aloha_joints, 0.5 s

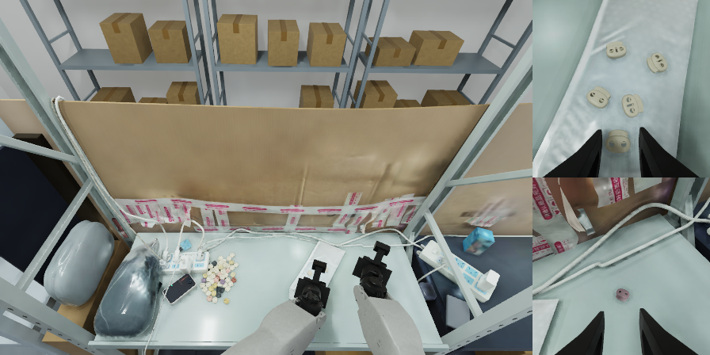R joints 2 -7 6 77 -25 -13 -32, 600 -311 96, 74 -38 -56, -46 -89 0, 27. L joints 17 7 -57 -63 40 18 -27, 548 -110 33, 66 -24 -71, -34 -94 0, 28. Torso joints -62. Base. Camera 161 62 944, 71 -1 -71, 0 -100 1
[0.290, 0.129, -0.996, -1.096, 0.692, 0.315, -0.472, 0.31, 0.028, -0.126, 0.110, 1.340, -0.439, -0.232, -0.553, 0.30, -0.062, 0.000, 0.000, 0.000]

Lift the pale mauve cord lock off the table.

[0.217, 0.309, -0.951, -1.401, 0.722, 0.419, -0.510, 0.31, -0.101, 0.011, 0.070, 1.067, -0.403, 0.018, -0.754, 0.38, -0.062, 0.000, 0.000, -0.002]
